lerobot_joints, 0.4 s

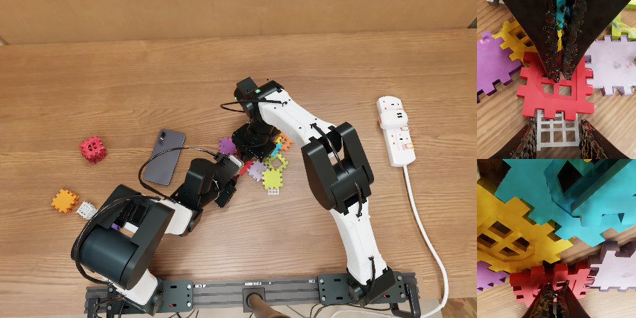R joints 29 136 105 -67 -24 71, 339 13 24, -31 29 -91, -69 -72 1, 0. L joints -28 103 24 37 12 11, 301 50 13, 53 -52 -67, -70 -72 0, 27. Camera 33 32 908, 33 0 -94, -4 -100 -1
{"right_j1.pos": 28.6, "right_j2.pos": 136.2, "right_j3.pos": 104.7, "right_j4.pos": -66.7, "right_j5.pos": -23.8, "right_j6.pos": 70.8, "right_grip.pos": 0, "left_j1.pos": -28.1, "left_j2.pos": 103.3, "left_j3.pos": 23.6, "left_j4.pos": 36.6, "left_j5.pos": 11.7, "left_j6.pos": 11.1, "left_grip.pos": 32}

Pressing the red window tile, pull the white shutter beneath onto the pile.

{"right_j1.pos": 28.6, "right_j2.pos": 137.2, "right_j3.pos": 105.2, "right_j4.pos": -67.2, "right_j5.pos": -22.7, "right_j6.pos": 70.9, "right_grip.pos": 0, "left_j1.pos": -26.2, "left_j2.pos": 99.0, "left_j3.pos": 17.7, "left_j4.pos": 37.7, "left_j5.pos": 13.0, "left_j6.pos": 12.2, "left_grip.pos": 26}
